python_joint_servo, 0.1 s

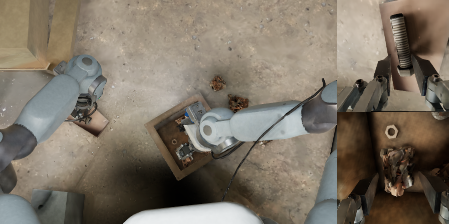R joints -4 62 -92 84 120 -22 24, 279 -54 35, -10 25 -96, 36 -89 -27, 54. L joints 15 -62 54 -56 -147 8 -71, 423 258 43, -17 20 -97, 69 -68 -26, 26. Camera 107 20 1450, 21 -2 -98, -10 -99 0
right.servo_j([-0.076, 1.078, -1.604, 1.472, 2.102, -0.375, 0.412])
right.gripper.move(0.054)
left.servo_j([0.266, -1.082, 0.941, -0.976, -2.564, 0.144, -1.245])
left.gripper.move(0.026)

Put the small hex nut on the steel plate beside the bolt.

right.servo_j([0.003, 0.999, -1.596, 1.597, 2.134, -0.404, 0.459])
right.gripper.move(0.055)
left.servo_j([0.231, -1.061, 0.932, -1.095, -2.575, 0.126, -1.318])
